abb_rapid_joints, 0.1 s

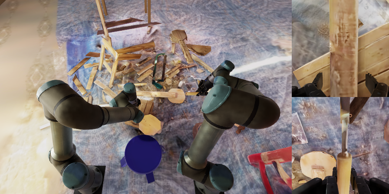R joints 66 -69 103 -116 -71 -115, 582 -374 190, 1 34 -94, -100 1 0, 26. L joints 50 -64 117 -143 -90 92, 483 115 82, 1 0 -100, 75 -66 1, 79. Camera -97 -15 1152, 56 3 -83, 1 -100 -3
T_ROB_R: MoveAbsJ [65.8,-69.1,102.9,-116.3,-71.4,-114.5], vmax, fine, tool0;
T_ROB_R: g_MoveTo 25.7;
T_ROB_L: MoveAbsJ [49.7,-64.2,116.7,-142.6,-90.2,91.7], vmax, fine, tool0;
T_ROB_L: g_MoveTo 79.2;

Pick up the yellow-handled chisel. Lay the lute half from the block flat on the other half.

T_ROB_R: g_MoveTo 0.0;
T_ROB_L: MoveAbsJ [49.7,-63.5,116.8,-143.4,-90.2,91.7], vmax, fine, tool0;
T_ROB_L: g_MoveTo 79.7;
